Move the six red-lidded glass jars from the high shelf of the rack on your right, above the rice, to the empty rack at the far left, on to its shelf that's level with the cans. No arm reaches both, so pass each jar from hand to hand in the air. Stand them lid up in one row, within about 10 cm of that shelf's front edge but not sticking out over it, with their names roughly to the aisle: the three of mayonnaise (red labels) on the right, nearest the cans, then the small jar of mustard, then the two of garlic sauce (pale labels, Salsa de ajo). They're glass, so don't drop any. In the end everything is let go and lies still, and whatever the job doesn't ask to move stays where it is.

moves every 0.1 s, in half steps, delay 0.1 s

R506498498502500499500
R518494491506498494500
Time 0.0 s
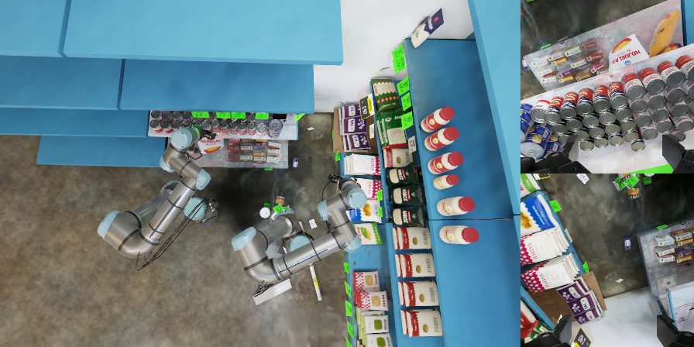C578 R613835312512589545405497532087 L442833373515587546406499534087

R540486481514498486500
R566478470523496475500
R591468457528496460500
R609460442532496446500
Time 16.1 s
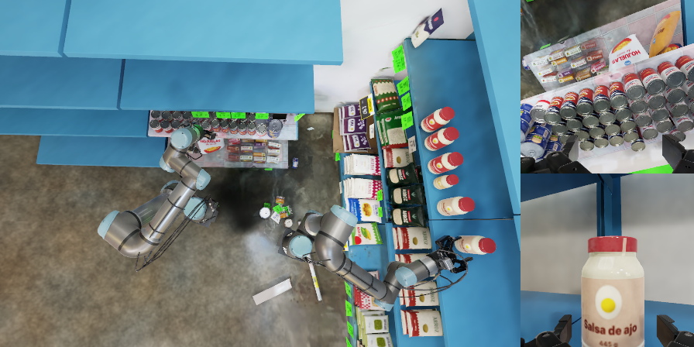C578 R733796230592500538538500408087 L442833373515587546406499534087

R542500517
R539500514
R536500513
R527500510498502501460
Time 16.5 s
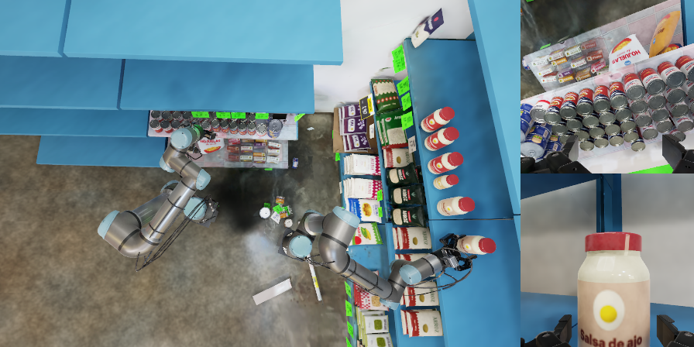C578 R738796232592500538538500408087 L442833373515587546406499534087

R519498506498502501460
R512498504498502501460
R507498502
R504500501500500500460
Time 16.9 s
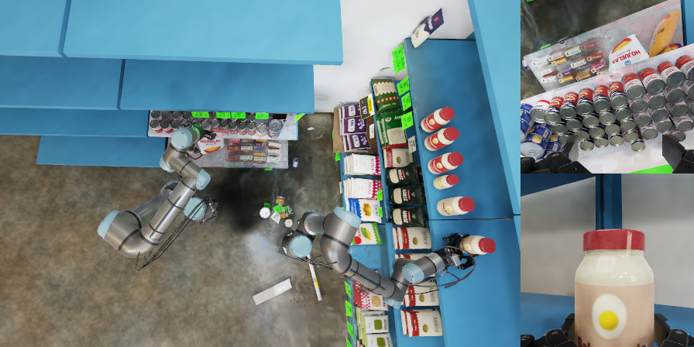C578 R740796233593500538538500407073 L442833373515587546406499534087

R502500499500500500460
R502500499500500500460
R502500499500500500460
hold
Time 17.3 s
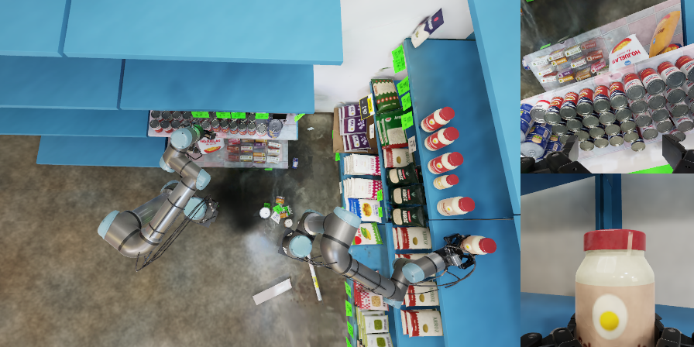C578 R740796233593500538538500407069 L442833373515587546406499534087

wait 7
R493492498
R488484496
R478482491
R469480490
R461484486
R457488486
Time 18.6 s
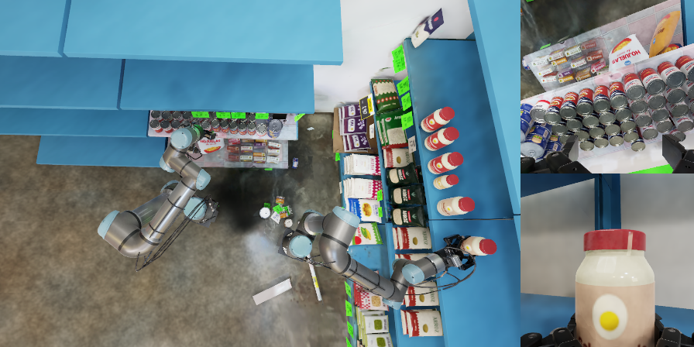C578 R739794232593501538538500407069 L442833373515587546406499534087

R454488484
R454490484
R454490484
R453490483
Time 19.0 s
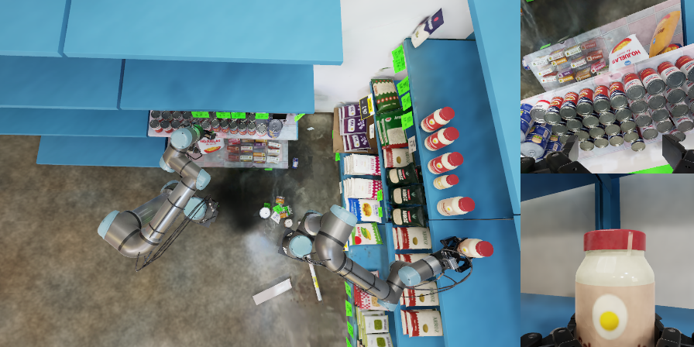C578 R733793230593501538538500407069 L442833373515587546406499534087

R452490483
R452490483
R452490485
R454490484
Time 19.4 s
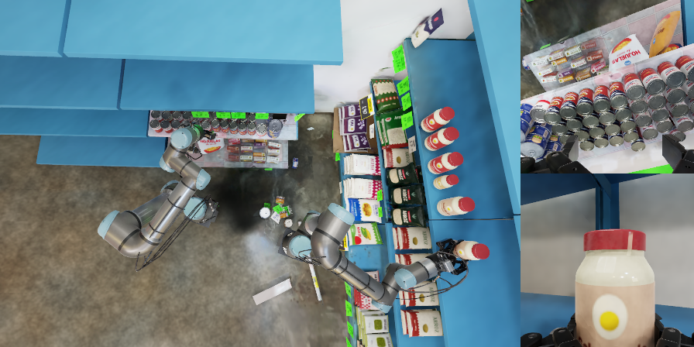C578 R728792228593501538538500407069 L442833373515587546406499534087

R464492489
R466492489
R469490490
R471490491
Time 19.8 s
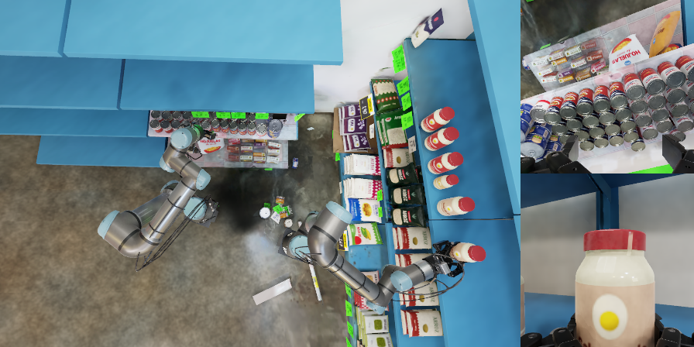C578 R723791226593501538538500407069 L442833373515587546406499534087

R471488491
R474488492
R476488494
R479488495
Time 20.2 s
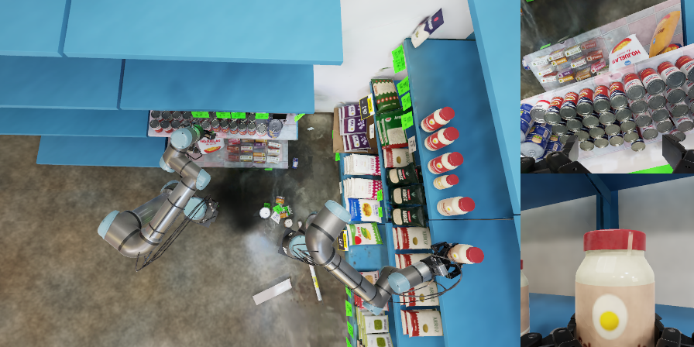C578 R720790225593501538538500407069 L442833373515587546406499534087

R474484492
R471480491
R466476489
R464474487
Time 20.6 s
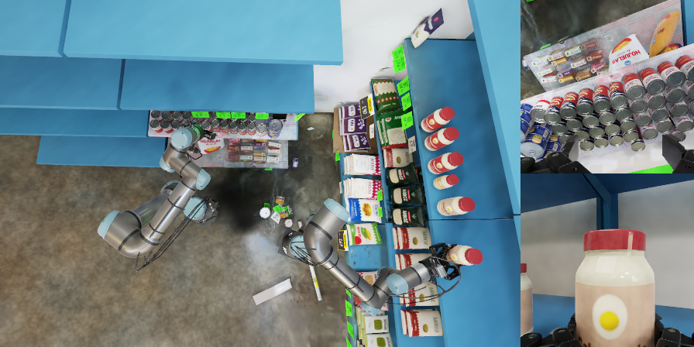C578 R718788224593500538538500407069 L442833373515587546406499534087

R471480491
R479486495
R487492498
R492496501
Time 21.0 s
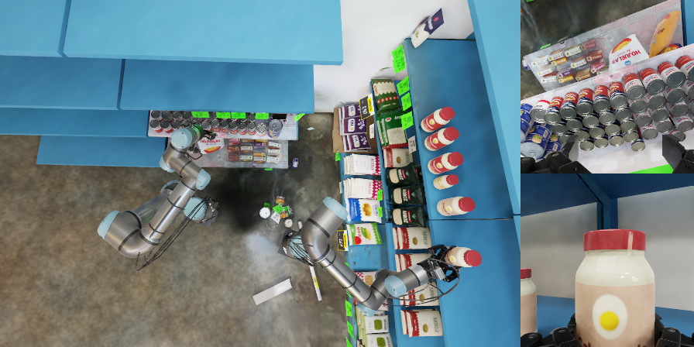C578 R714786222593500538538500407069 L442833373515587546406499534087

R496498501
hold
hold
hold
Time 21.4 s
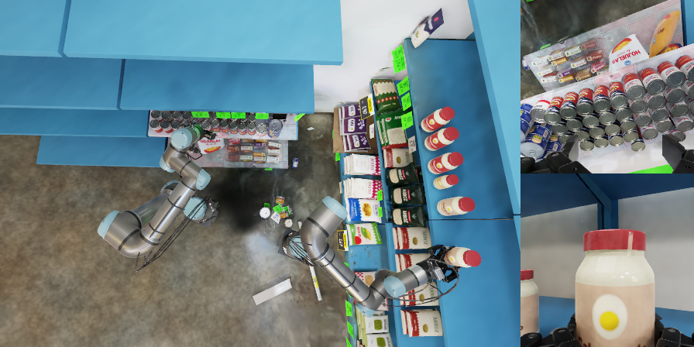C578 R713785222593500538538500407069 L442833373515587546406499534087

hold
R492494496
R485488493
R474482488
R467476486
R465474485
R463472486
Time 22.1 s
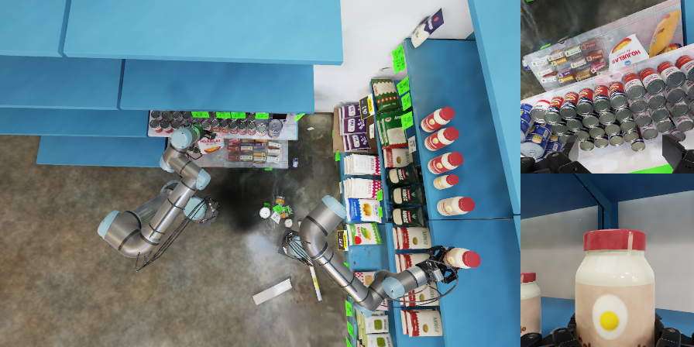C578 R711783221593500538538500407069 L442833373515587546406499534087

R463472486
R463472486
R473478489
R480486492
